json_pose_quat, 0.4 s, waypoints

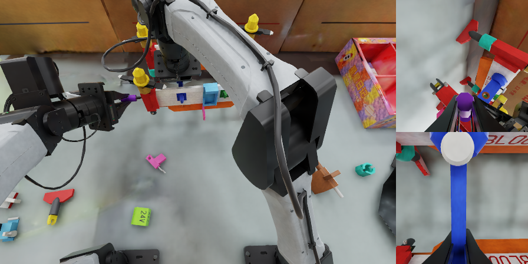R 432 43 144, 26 -1 -97, 5 -100 2, 10. L 369 182 149, 66 -43 -61, 69 5 72, 15. Camera 80 6 553, 43 -1 -90, -3 -100 0
{"right": {"position": [0.432, 0.043, 0.144], "rotation": [0.006, 0.991, 0.026, 0.130], "gripper": 0.010}, "left": {"position": [0.369, 0.182, 0.149], "rotation": [0.421, 0.680, 0.588, 0.124], "gripper": 0.015}}

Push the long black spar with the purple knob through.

{"right": {"position": [0.431, 0.042, 0.144], "rotation": [0.007, 0.991, 0.027, 0.129], "gripper": 0.000}, "left": {"position": [0.369, 0.168, 0.147], "rotation": [0.426, 0.679, 0.586, 0.122], "gripper": 0.000}}
